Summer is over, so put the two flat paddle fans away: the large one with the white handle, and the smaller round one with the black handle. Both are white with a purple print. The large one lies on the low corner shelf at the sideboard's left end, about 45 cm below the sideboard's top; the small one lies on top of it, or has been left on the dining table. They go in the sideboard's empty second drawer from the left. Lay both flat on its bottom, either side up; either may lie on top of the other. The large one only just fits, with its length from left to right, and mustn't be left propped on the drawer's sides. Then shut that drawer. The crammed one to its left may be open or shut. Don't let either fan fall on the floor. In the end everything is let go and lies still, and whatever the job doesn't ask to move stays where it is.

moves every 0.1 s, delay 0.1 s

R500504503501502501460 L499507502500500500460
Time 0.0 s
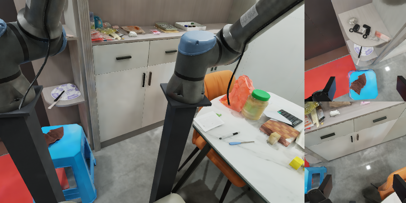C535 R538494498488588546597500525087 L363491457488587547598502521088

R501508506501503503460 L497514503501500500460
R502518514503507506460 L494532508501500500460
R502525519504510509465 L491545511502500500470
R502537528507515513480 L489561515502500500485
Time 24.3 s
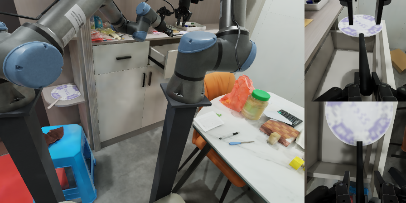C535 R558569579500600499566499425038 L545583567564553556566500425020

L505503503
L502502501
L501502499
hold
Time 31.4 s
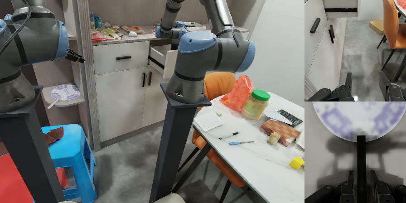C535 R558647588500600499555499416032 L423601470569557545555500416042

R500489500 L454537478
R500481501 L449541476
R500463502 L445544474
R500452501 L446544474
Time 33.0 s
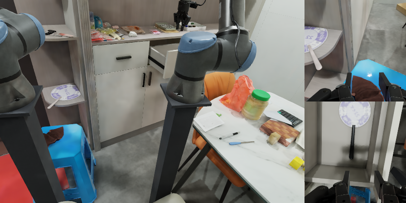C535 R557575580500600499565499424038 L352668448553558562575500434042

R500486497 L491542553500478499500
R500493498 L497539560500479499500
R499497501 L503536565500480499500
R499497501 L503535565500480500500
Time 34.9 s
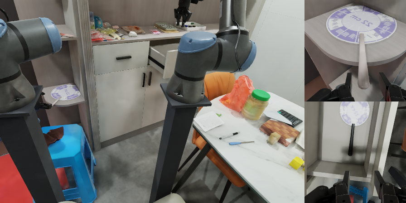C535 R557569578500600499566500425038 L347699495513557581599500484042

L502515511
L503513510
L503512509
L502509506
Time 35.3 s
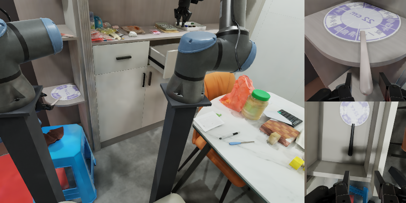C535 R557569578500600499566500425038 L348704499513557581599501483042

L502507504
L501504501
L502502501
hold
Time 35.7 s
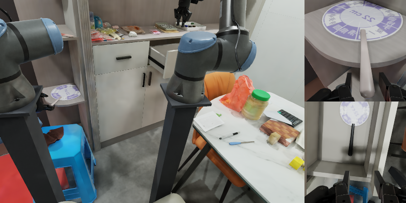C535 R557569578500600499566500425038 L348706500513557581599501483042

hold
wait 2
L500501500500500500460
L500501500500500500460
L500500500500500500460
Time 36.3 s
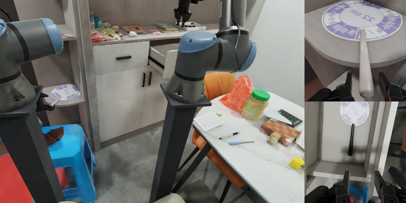C535 R557569578500600499566500425038 L348706500513557581599500483034

L500499500500500500473
L500499500500500500480
L500499500500500500480
L499499500500500500480
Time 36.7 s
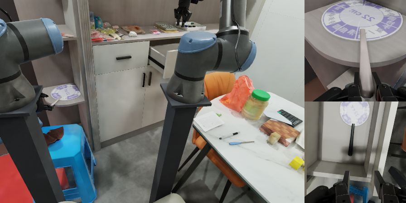C535 R557569578500600499566500425038 L348706500513557581599500483021

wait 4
L500497499
L500494499
L498487495
L496482492
L494475482500502500490
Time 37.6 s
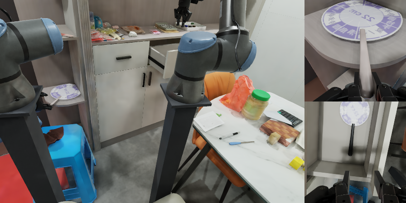C535 R557569578500600499566500425038 L348703499514558581599500483021

L493472475500503500490
L492470463500506500490
L492470456500508500490
L495469446501512500490
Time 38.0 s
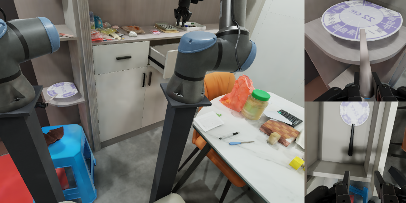C535 R557569578500600499566500425038 L346693489518558580598500478021

L498469442501515500490
L503469437501519500490
L505469435501521500490
L511465438501523500490
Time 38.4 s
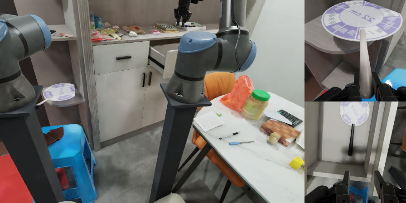C535 R557569578500600499566500425038 L346682467534557575591499459021

L515462444501523500490
L524454458501524500490
L529448467501524500490
L532447479500523501490
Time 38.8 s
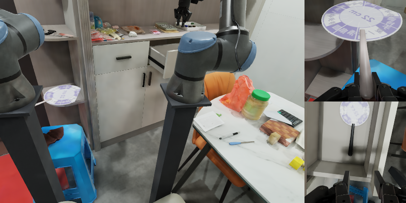C535 R557569578500600499566500425038 L353667448555556562575500434021

L532451484500521501490
L524465491500515500490
L516475493500510500490
L507490497500504500490
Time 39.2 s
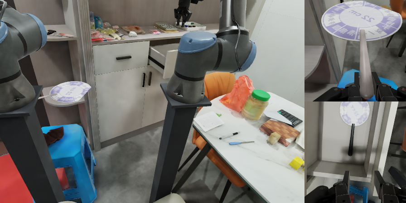C535 R557569578500600499566500425038 L363651442568556548557500418021

L504495499
hold
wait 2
L506496503
L511492505
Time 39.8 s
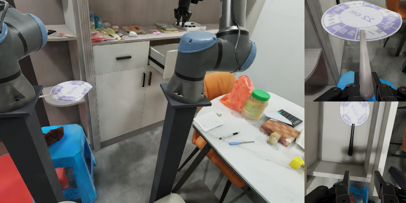C535 R557569578500600499566500425038 L364649442569556546555500417020

L525480512
L534472516
L546462522
L550459524
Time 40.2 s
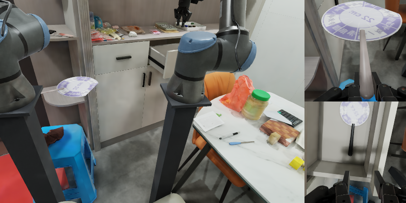C535 R557569578500600499566500425038 L374641446569556546555500417020

L554456526
L554456526
L554455526
L555455526500500499490
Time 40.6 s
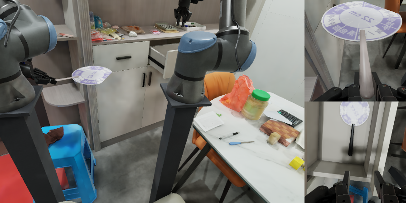C535 R557569578500600499566500425038 L393625456569556546555500417020

L555455526
L555455526
L555458527
L556460529
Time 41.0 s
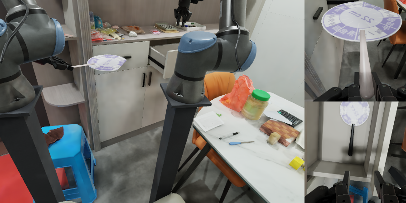C535 R557569578500600499566500425038 L413609466569555546555500417020

L558467532501499500490
L560471534501498500490
L562478537500497499490
L563481539499497499490
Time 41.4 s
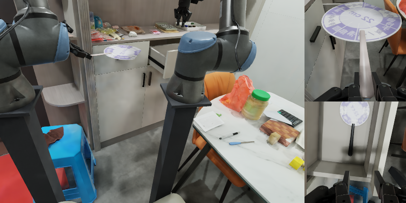C535 R557569578500600499566500425038 L435596478569555548557501418020

L562484540499497500490
L562484540500497500490
L562484540500496500490
L563484540500496500490
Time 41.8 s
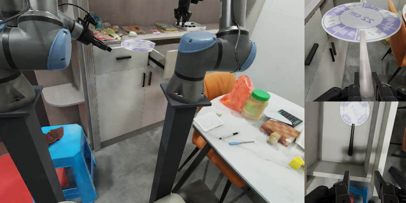C535 R557569578500600499566500425038 L457590493567555550560500420020

L563483540500496500490
L563483540500497500490
L562485540500497500490
L562486540499497500490
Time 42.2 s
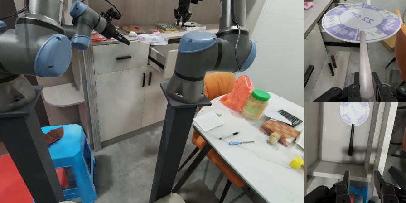C535 R557569578500600499566500425038 L480583508564555553564500423020

L560490543
L559494545500498500490
L556500549
L556504551
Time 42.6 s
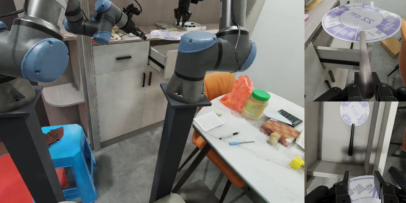C535 R557569578500600499566500425038 L502580525563555555566500425020

L554507553
L554508553
L553508553
L553508553
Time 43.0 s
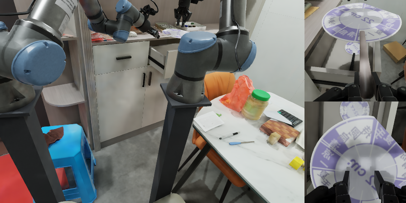C535 R557569578500600499566500425038 L522581544563555555566501425020

L551507549
L548506546
L538506536
L531504529
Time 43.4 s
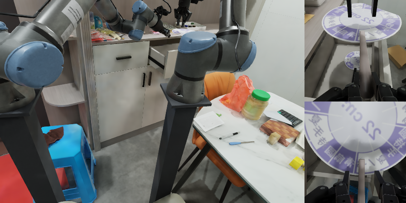C535 R557569578500600499566500425038 L540583563563555555566501425020

L519503516
L512502510
L504503503
L502502501
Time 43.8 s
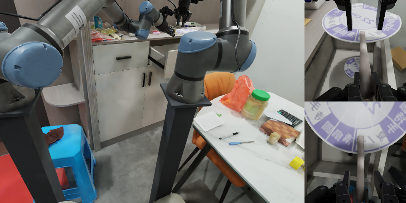C535 R557569578500600499566500425038 L547583569563555555566501425020

L501502500
L501502500
L501502500
L500502499
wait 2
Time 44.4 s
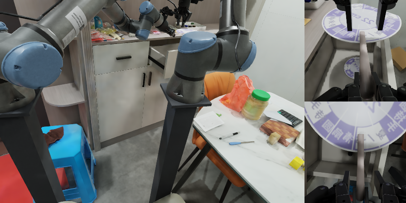C535 R557569578500600499566500425038 L547584569563555555566500425020

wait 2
R500505499
R499511499
R499524499
R498534499
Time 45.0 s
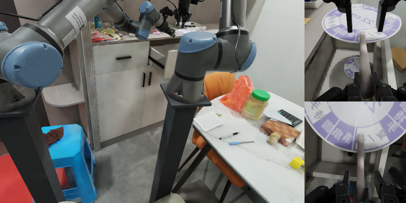C535 R557571578500600500566500425038 L547584569563555555566500425020

R498536499
R498530499
R499521499
R500514499
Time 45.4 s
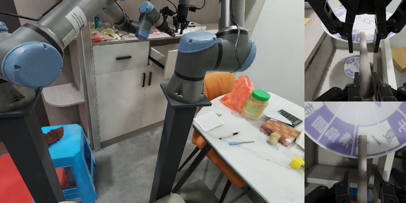C535 R557581578500600500566500425038 L547584569563555555566500425020

R500507500
R500505500
R500503500
R500502500
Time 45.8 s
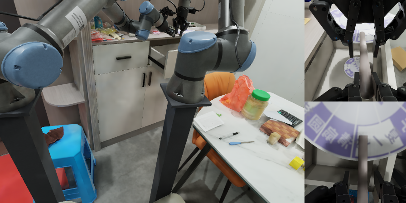C535 R557584578500600499566500425038 L547584569563555555566500425020

hold
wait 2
R500501500500500500462
R500500500500500500462
R500500500500500500464
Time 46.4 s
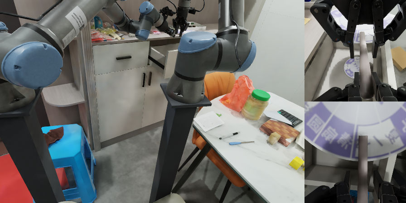C535 R557585578500600499566500425028 L547584569563555555566500425020

R500500499500500500480
R500499500500500500485
R500499500500500500485
R500499500500500500485
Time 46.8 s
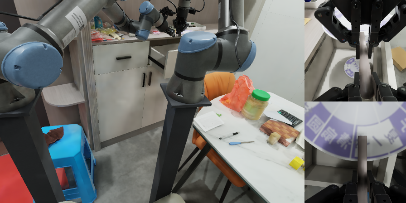C535 R557585578500600499566500425016 L547584569563555555566501425020

hold
hold
hold
L500500500500500500522
L500500500500500500522
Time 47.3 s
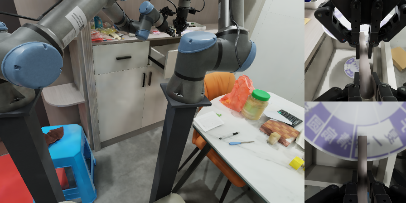C535 R557585578500600499566500425016 L547584569563555555566500425020

L499500499500500500522
L497499498500500500515
L491498492
L484496487
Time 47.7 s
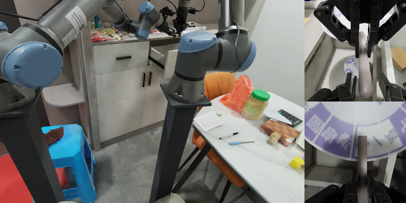C535 R557585578500600499566500425016 L547584569563555555566500425042

L474495477
R500500500 L468493470
R499505501499501499490 L462491459499499500500
R498510502498502498490 L460490453
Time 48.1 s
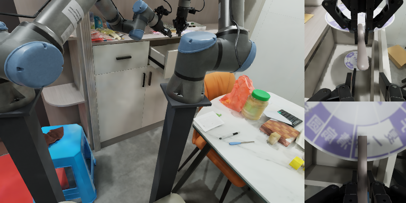C535 R557585578500600499566500425016 L537582559562555555566500425042

R496519504496504497490 L459488447499498501500
R496525506494505496490 L458488445499498502500
R495531507493506495490 L457485444498497502500
R495534508492506494490 L456484446498497502500
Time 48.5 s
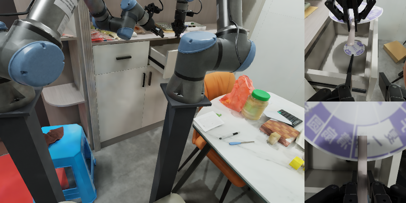C535 R556591580504600494562493422016 L522578539560557556568500427042

R494532507493506495490 L454481448497496503500
R495528507494506496490 L452479449497496504500
R497520504496504497490 L451476450496496505500
R498515503497503498490 L451477450495496505500
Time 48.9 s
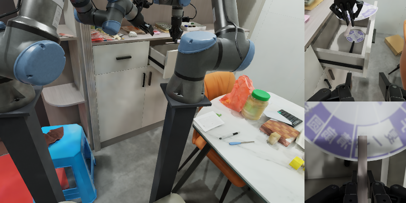C535 R554601582509599486555483418016 L506571520555562556571500430042

R499508501 L456478455496497504500
R499504500 L460481460496497503500
L472487472498498502500
L481491481498498502500
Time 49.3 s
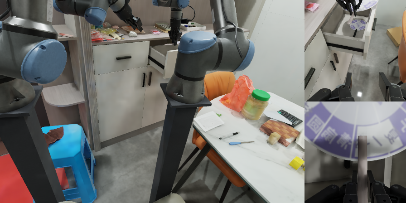C535 R554604583510598484554481418016 L490563504550567555574500433042

L492497492
L496499497
hold
hold
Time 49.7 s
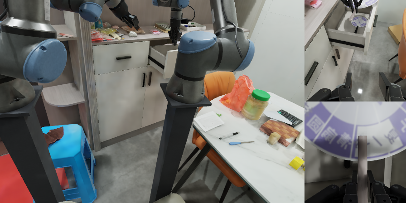C535 R553604583510598484554481418016 L487562500548568555575500434042

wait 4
R498501504
R496502508
R490505517502500501490
R487506522503500502490
R485509524507500504490
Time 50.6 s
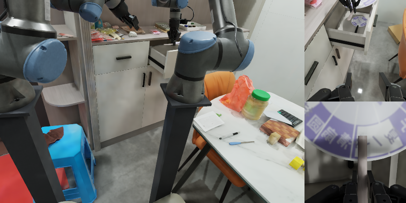C535 R551605586509598485554482418016 L487562500548568555575500434042

R487511522510500506490
R491516514517500511490
R496519508522499514490
R501522501521500513490
